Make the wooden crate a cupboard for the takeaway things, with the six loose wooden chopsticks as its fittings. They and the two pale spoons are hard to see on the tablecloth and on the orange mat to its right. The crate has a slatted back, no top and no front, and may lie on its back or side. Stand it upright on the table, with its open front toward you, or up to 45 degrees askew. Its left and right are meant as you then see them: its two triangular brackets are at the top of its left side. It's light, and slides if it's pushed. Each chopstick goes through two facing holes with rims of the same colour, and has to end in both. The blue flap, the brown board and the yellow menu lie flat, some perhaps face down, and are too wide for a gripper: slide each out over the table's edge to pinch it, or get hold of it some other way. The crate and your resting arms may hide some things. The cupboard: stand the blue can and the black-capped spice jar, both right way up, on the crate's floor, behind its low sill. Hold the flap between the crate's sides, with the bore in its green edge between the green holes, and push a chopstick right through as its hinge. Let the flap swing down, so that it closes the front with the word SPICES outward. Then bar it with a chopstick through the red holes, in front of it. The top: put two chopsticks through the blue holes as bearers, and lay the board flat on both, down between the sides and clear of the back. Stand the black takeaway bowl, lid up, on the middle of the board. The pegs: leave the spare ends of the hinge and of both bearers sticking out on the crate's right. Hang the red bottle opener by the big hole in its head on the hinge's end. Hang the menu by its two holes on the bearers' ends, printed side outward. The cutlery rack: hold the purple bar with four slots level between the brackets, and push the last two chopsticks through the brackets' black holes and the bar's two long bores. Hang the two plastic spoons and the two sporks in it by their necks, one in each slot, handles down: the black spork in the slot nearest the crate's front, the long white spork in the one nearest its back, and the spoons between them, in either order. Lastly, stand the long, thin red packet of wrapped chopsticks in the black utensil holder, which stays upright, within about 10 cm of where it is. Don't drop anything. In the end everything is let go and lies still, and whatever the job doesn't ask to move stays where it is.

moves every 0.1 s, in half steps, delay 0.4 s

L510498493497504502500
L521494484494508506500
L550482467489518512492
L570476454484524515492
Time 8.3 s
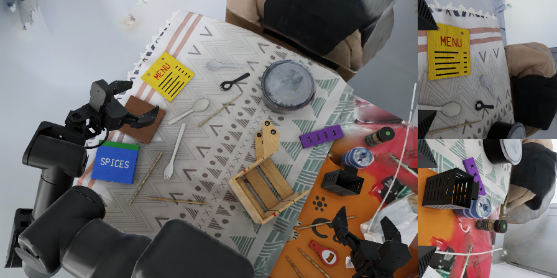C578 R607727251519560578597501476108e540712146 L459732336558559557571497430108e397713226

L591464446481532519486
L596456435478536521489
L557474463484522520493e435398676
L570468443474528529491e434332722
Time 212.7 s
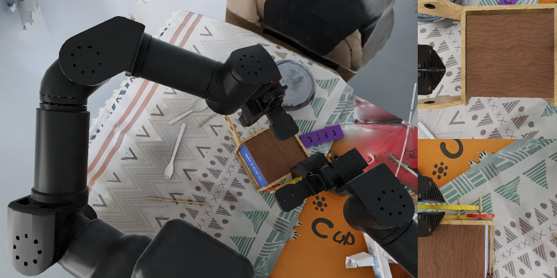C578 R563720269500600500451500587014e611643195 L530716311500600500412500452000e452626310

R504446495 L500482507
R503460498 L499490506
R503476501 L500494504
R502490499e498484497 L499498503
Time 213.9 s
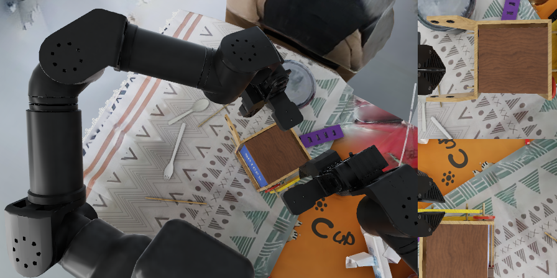C578 R564706268500600500452500588014e611637193 L530706313500600501412500452000e446624310

R528504551503514501511 L443498501484510482500
R542506573503520501511 L420496497475518473500
R554518587502522499520 L394498502470518469500
R556530594502522499515 L382502498470520469500
R553556582500516500518 L375510505476518477500e361580469
R549576568500512500512 L378516510482516483500e390572462
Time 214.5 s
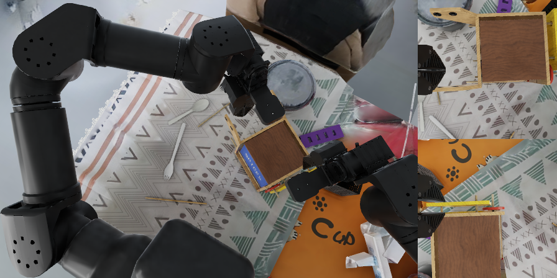C578 R570706277500600502460498591021e610637198 L520704314513599489409507458000e430628311

R547600551496508500515 L385520510491510489500
R543614541493504500510 L384524513
R541620538493502500514 L389530498507496507500
R540618536496502500510e472568552 L393538489514490517500
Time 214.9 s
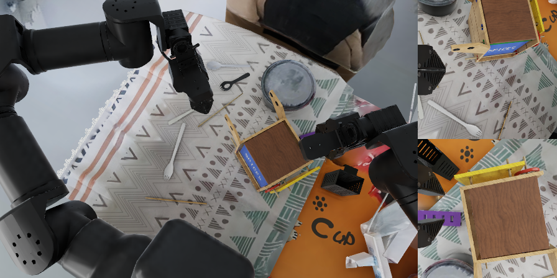C578 R581715295500600504471496596041e607640209 L495705314527592470406517470000e401641306

R531604525496502500510e472564542 L406538473522482526500
R518592517496502500506 L412540464528476532500
R505564508 L431534459525480527500
R502546499 L444530465520484523500
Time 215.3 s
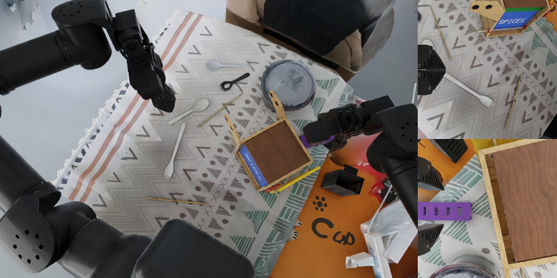C578 R590736305501600501472499596056e603649219 L471711316523594475406514468000e384648296

R500528496 L464520473513490516500
R499520498 L479516478507494510500
R499510498 L490510488503496505500
R499506498 L496506491
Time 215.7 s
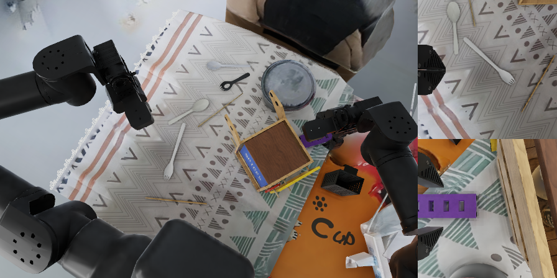C578 R592750307501600500473500596061e599656224 L455718312505600497411503454000e374653285

R499504498 L500502496
R499504498
R499504498
R499504498
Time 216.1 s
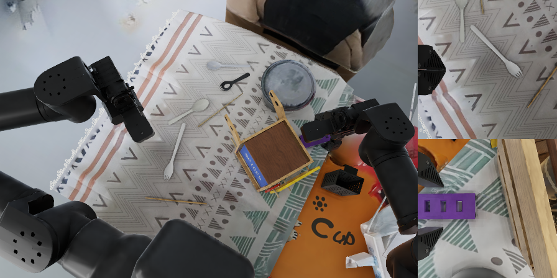C578 R592752307501600500473500596061e598658225 L452720309501600500413501451000e373654282

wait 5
R500502500
R500504500
R501510497501500502500
R501516497
R502522496498498501500
R503524498
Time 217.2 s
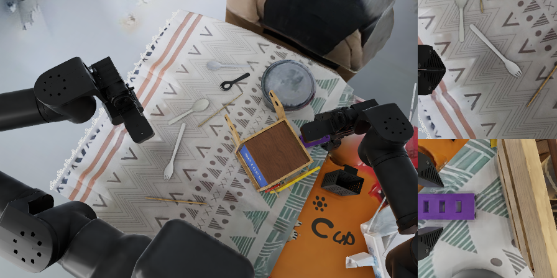C578 R592753307501600500473501596061e598658225 L452720309500600500413500451000e373654282

R500518500
R501512497
R500504500501500502460
R500502500500500500460
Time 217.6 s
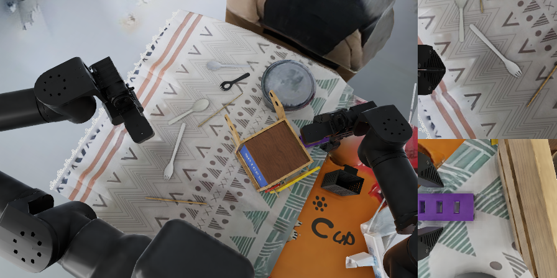C578 R592757307500600500472500596061e598660225 L452720309500600500413500451000e373654282

R502500499500502500460
R502500499500502500460
R502500499500500500460
R502500499500500500460
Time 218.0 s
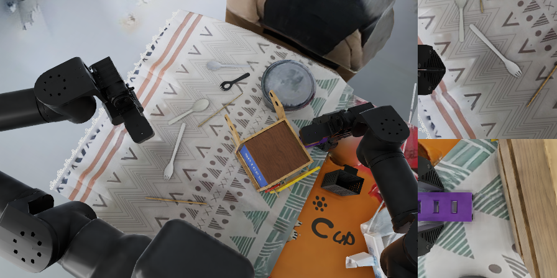C578 R592758307499600500471500596043e597661226 L452720309500600500413500451000e373654282

R500484500
R500468500
R501442502
R503426505
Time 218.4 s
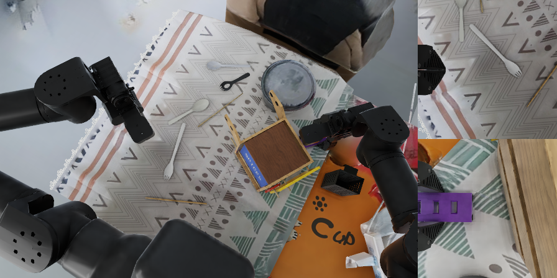C578 R592758307500600500472500596044e597660225 L452720309500600500413500451000e373654282

R504438507
R502458506
R501480502
R501488502
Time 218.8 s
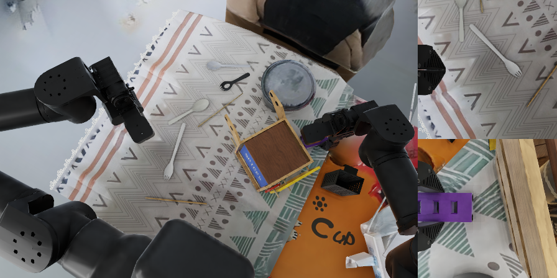C578 R592750306499600499471501596044e599657224 L452720309500600500413500451000e373654282

R501494502
R501494502e502508496
R501494502e502508496
hold
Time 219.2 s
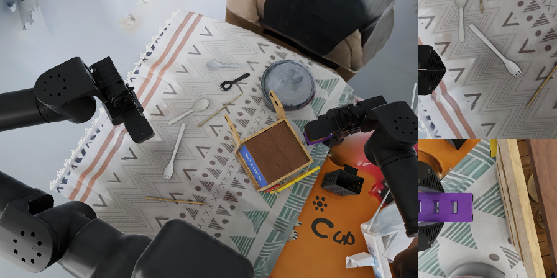C578 R592745306500600500471500596044e600655223 L452720309500600500413500451000e373654282

hold
hold
hold
hold
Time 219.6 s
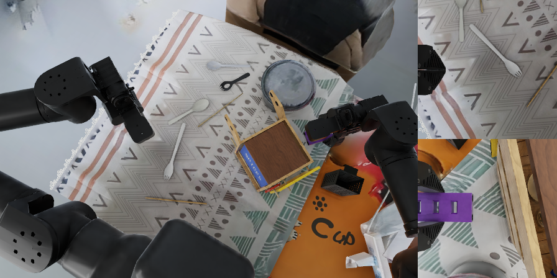C578 R592745307500600500471500596044e600656223 L452720309500600500413500451000e373654282

L504504502499494498514
L509508506498488497505
L519516514495472492500
L527522520493458485500
L534528526491446482505
L538530530488440482507
L540532532489438483508
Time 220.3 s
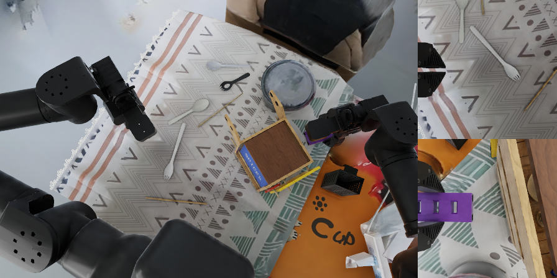C578 R592744306500600500472500596044e600656223 L455722310504600498418502442002e373654283

L540532532492438484506
L545530526493438490506
L550528525493438497500
L557524522495440503506
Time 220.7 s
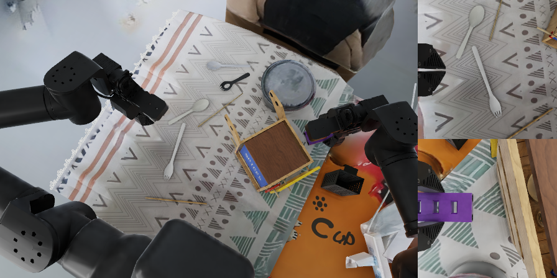C578 R592744306500600500472500596044e600656223 L463728315520598495450505413005e376653287

L562528522495436508505
L571530514494432516507e612506580
L580534510492426524505e630514580
L594536501490422528507e645518577
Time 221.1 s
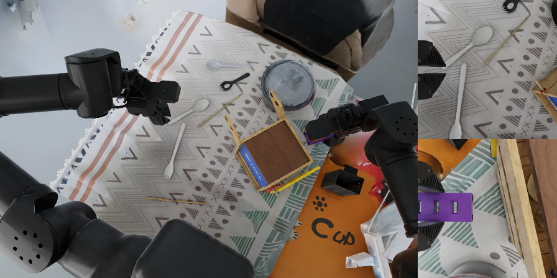C578 R592744306500600500472500596044e600656223 L473734318526597499492501400011e385650296

L600538497488416534505e653518567
L582548502490426533505e635522551
L559558502492438532500e613526534
L524556504496468519500e562524515
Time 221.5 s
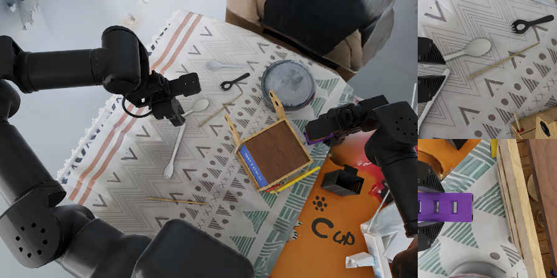C578 R592744306500600500472500596044e600656223 L485739319517598503527498404018e402649307

L502544506499492506500
L497526507
L500516504
L500508504
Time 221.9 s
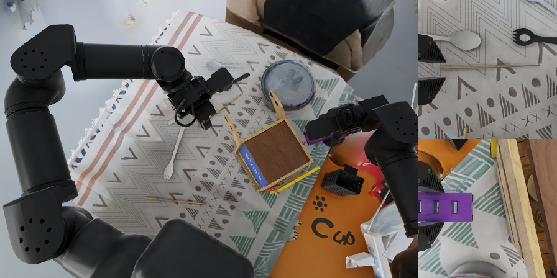C578 R592744306500600500472500596044e600656223 L498748317500600501560500420022e420652314

L499504506
L499500506
L500500504
L500500504
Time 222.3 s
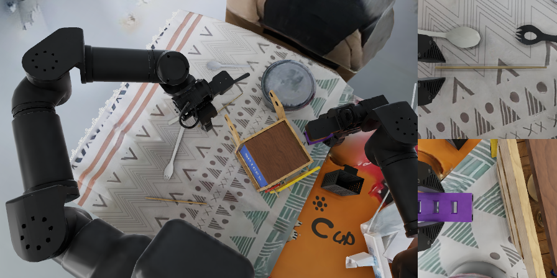C578 R592744306500600500472500596044e600656223 L497752318500600500560500420023e422655315

L500500504
L500500504
L500500504
L500500504
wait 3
L497504502
L495510503
L496512500
L497514502
L497514502
L497514499
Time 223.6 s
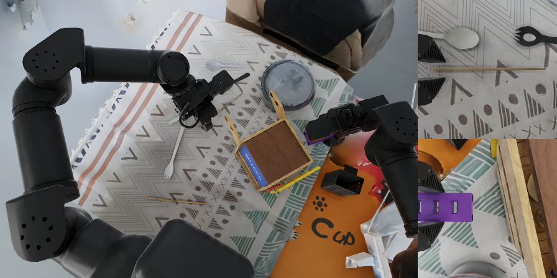C578 R592744306500600500472500596044e600656223 L497753318500600501560501420023e422655314

L499512498
L500510500
L500508500
L500506500
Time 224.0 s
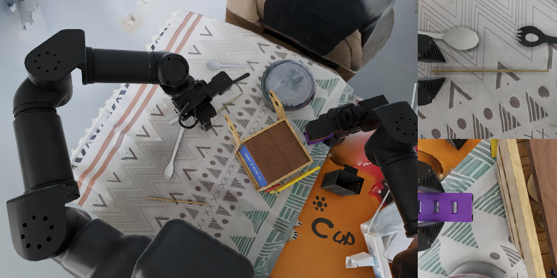C578 R592744306500600500472500596044e600656223 L497755319500600501561501421023e422656314

L499506498
L500506500
L501506497
L502506499
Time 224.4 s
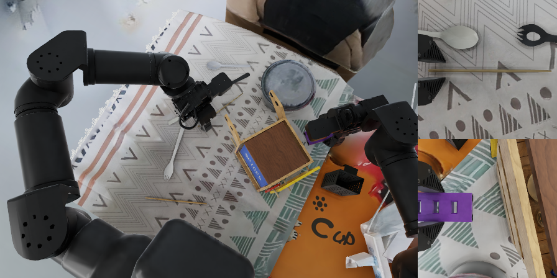C578 R592744306500600500472500596044e600656223 L497757319500600501561501421023e422657314

L499506498
L499506498
L500500500
hold
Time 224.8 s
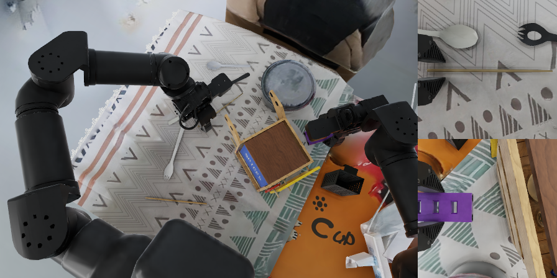C578 R592744306500600500472500596044e600656223 L497758319500600501561501421023e422657314

hold
hold
L500500500500500500477
L500500500500500500477
L498502501500500500484
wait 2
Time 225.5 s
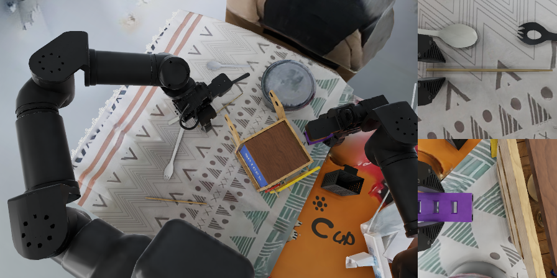C578 R592744306500600500472500596044e600656223 L497758319500600501561500421017e422657314

hold
L498482501
L498462501
L501432502
L504414502
L506444506
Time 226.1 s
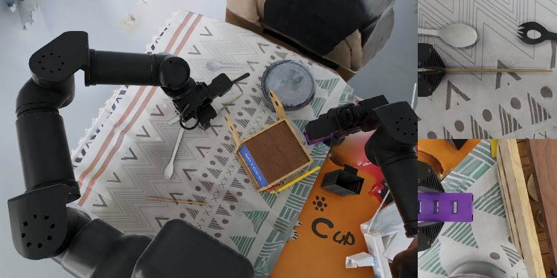C578 R592744306500600500472500596044e600656223 L497758318500600500561500421004e422656314

L505480504
hold
hold
hold
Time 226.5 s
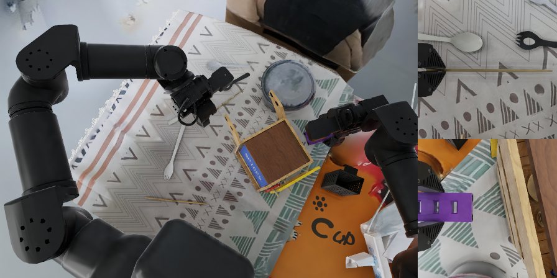C578 R592744306500600500472500596044e600656223 L497745319500600501561500421004e420652314

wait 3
R498488504 L493490493496500498497
R493476507 L487482487492502495497
R481444519502496499490 L474460471485504488497
R472418527502492499490 L465440456476504482497
R463392538503490501490 L450426449470504479497
R462382541502490499490 L444420443466504477497
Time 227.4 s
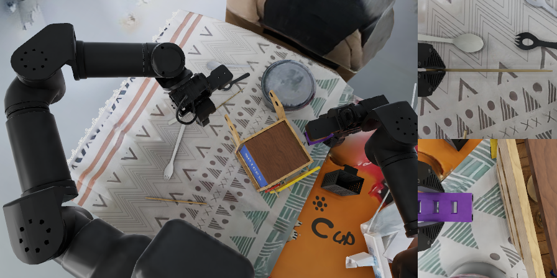C578 R592743306500600499472501596044e600654223 L495743317501600498560497420004e416651313

R457384540503492498490 L430426450464504473497
R450392537504492500490 L418434455463506472497
R435412528502490499490 L416448459458504472496
R424424523502490499490 L421456456455504472497
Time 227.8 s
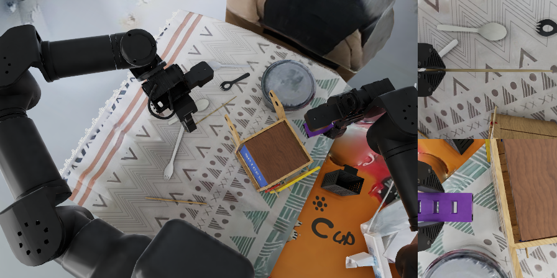C578 R586724311500600498467502594044e598648226 L485730306515596476556472422004e402650308

R407446515502490499490 L458470435454506470497
R398460509502490499490 L487472406448508464497e464516466
R384480497502488499490 L511480403450508468497e481518481
R374492493502490499490e467472526 L527488413457508473497
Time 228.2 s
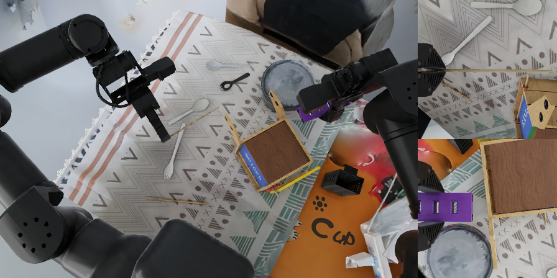C578 R573706317501600499461501592044e594641232 L469719296531580449544441433004e388652299

R370500491501490497490e459472532 L530500459478506488497
R376502490500488496490 L531504497493502497497
R405514493501490497490 L530500514
R435526495 L524500515
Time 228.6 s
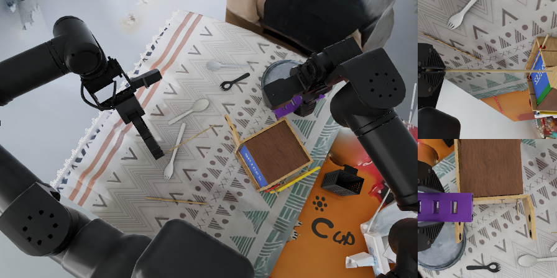C578 R551701317501600500456500590044e588637237 L471715280543553427526415454004e384654296

R469532496 L517500511
R488536496 L512500507
R499528498e498498501 L505500504
R499520498e498492501
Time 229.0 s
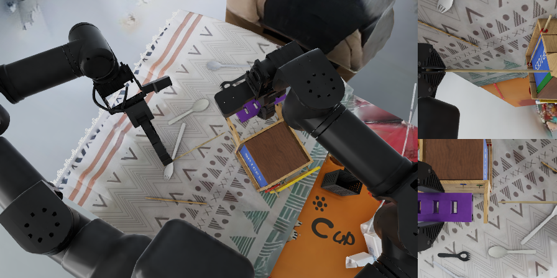C578 R532703316503600501452500588044e582634242 L477715281542550425524414456004e387656298

R500506500
Le502490503
Le502490503
hold
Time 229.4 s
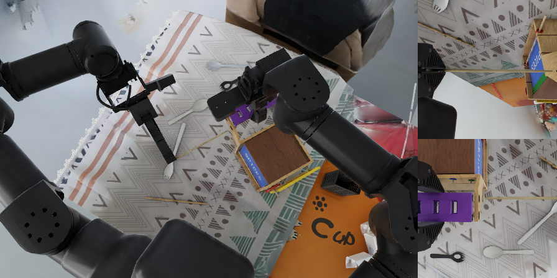C578 R530709315503600501452501588044e581635243 L478715281542550425524413456004e389656300

hold
hold
hold
R503506501498498504490
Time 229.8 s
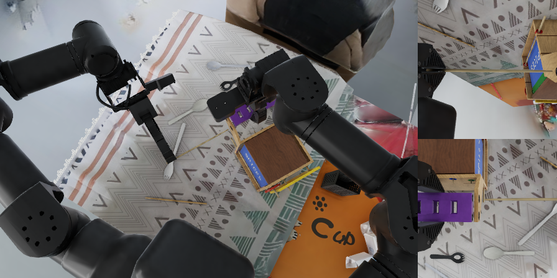C578 R530709315503600501452501587044e580635243 L478715282543550425525413456004e389655300

R506510501498498508490
R507508500499502506490
R504508500
R500512500
R500512500
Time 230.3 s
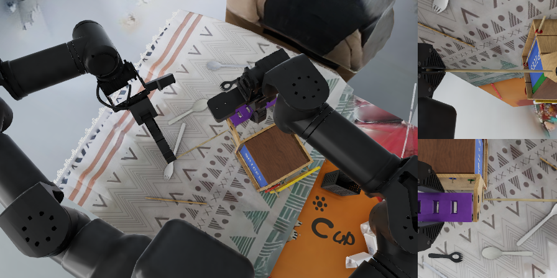C578 R530710316501600500450500587044e580635243 L478715282543550425524413456004e389655300

R500514500
R500514500
R502512499
R502512499
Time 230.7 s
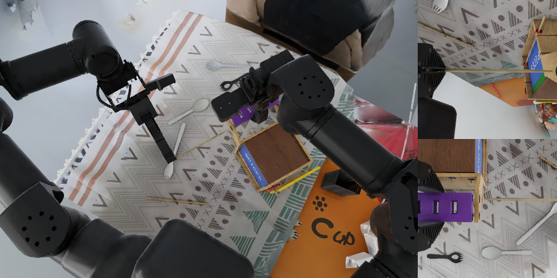C578 R531711315500600500451500587044e581636243 L478715282543550425524413456004e389655300

R502514499
R502514499
R502514499
R500514500
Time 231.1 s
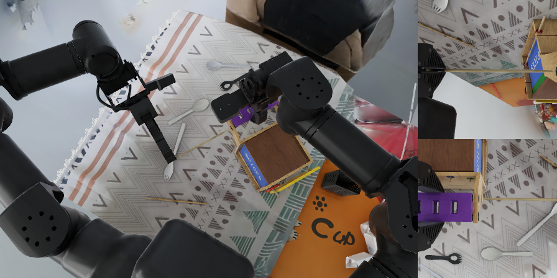C578 R531713316500600500451500587044e581637243 L478715282543550425524413456004e389655300

R500514500
R502508499
R502504499
hold
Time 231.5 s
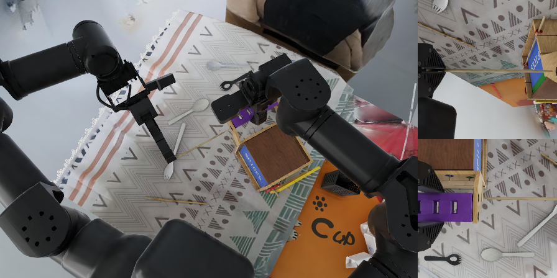C578 R531715316500600500451500587044e581638243 L478715282543550425524413456004e389655300

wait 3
R502504499 L507500503
R502504499 L510500505
R502504499 L509500506
L502500503
L499500503
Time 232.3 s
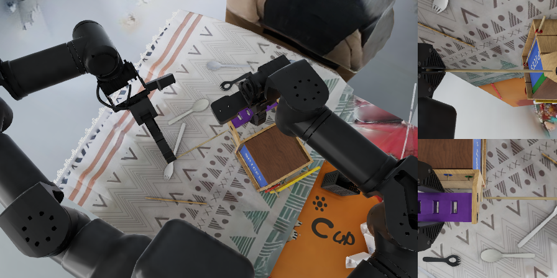C578 R531716316500600500451500587044e581639243 L478715282542550425524414456004e389655300

hold
hold
R502498499 L500502504
R502496499499502498490 L503502508
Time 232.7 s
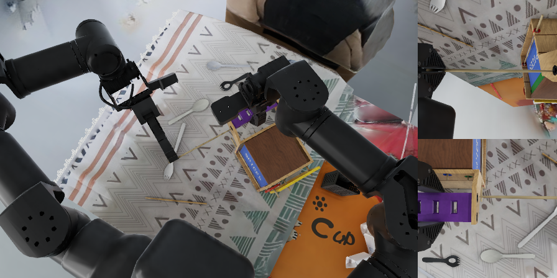C578 R531717315500600500451500587044e581639243 L479715282542550424524413456004e390655301

L506502506
L508502505
L509500506
L510500505
L510500505
L512500507
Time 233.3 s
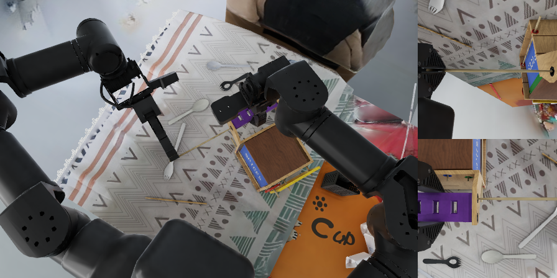C578 R531717315500600499452501588044e581639243 L480716283542550425524414456004e391655301

L512500507
L512500507e510486508
L506500506e506486506
hold
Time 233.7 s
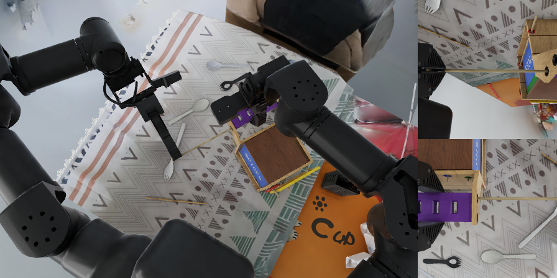C578 R531717315500600499452501588044e581639243 L482716284542550425524413456004e393655303

hold
hold
R498500501 L505500504
R499500503501500502490 L509500506
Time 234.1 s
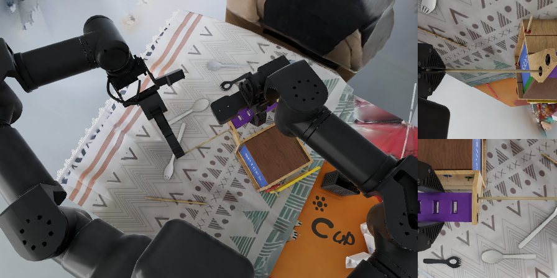C578 R531717315500600499452501588044e581639243 L484716285542550425524413456004e395654304

L519500511
L529500515
L537500521
L541500523
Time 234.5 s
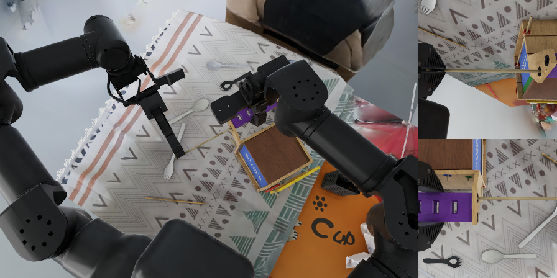C578 R531717315500600499452501588044e581639243 L484716285542550425524413456004e396654305

L544500524
L544500524
L544500524e548484519
L544500524e550482518
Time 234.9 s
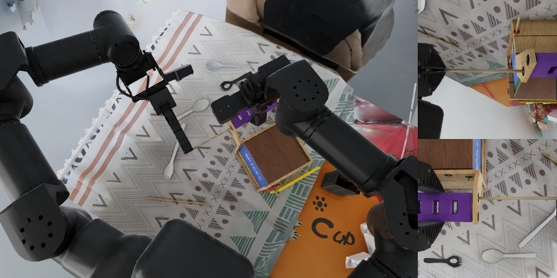C578 R531716316500600500452500588044e581639243 L491716289542550425524414456004e402653308

L542500525
L542500525
L539500523
L535502520
